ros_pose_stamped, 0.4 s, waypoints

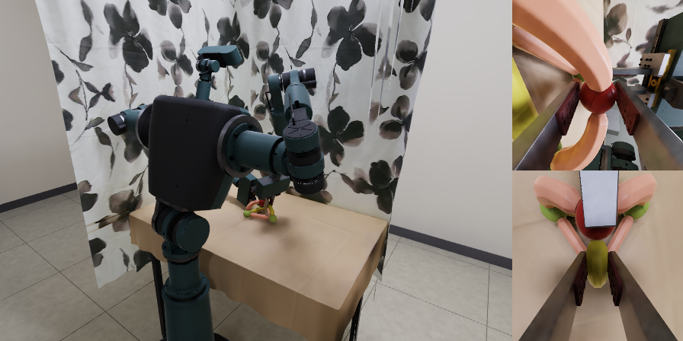R 358 -5 72, 8 29 -95, 98 -21 2, 16. L 369 39 68, -16 -96 -23, -4 -22 97, 33. Camera -573 -728 656, 72 61 -34, 65 -76 0
right_pose: {position: {x: 0.3585, y: -0.0050, z: 0.0716}, orientation: {x: -0.769, y: -0.621, z: -0.123, w: 0.088}}
right_gripper: {position: 0.0165}
left_pose: {position: {x: 0.3686, y: 0.0391, z: 0.0677}, orientation: {x: 0.781, y: -0.065, z: -0.048, w: 0.619}}
left_gripper: {position: 0.0332}

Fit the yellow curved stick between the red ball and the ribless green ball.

right_pose: {position: {x: 0.3578, y: -0.0058, z: 0.0717}, orientation: {x: -0.770, y: -0.621, z: -0.120, w: 0.088}}
right_gripper: {position: 0.0022}
left_pose: {position: {x: 0.3686, y: 0.0399, z: 0.0669}, orientation: {x: 0.784, y: -0.063, z: -0.051, w: 0.615}}
left_gripper: {position: 0.0210}
